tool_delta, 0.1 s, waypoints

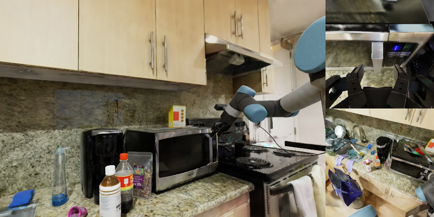R 296 110 928, -37 76 53, 81 0 58, 55. Camera 296, 0 -5 100, 100 2 0

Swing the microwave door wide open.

R500499514500499501499
